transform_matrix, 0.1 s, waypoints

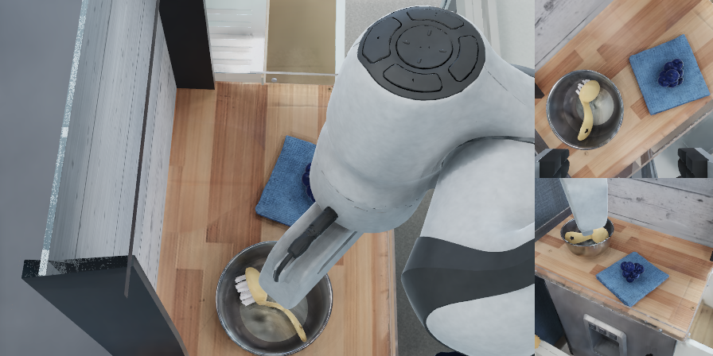R 329 69 136, 7 8 -99, -63 -76 -11, 76. Camera 387 279 798, 2 -37 -93, -100 -5 0
matrix: 0.769 -0.635 0.072 0.329 -0.639 -0.765 0.084 0.069 0.002 -0.111 -0.994 0.136; gripper: 0.076

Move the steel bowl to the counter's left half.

done
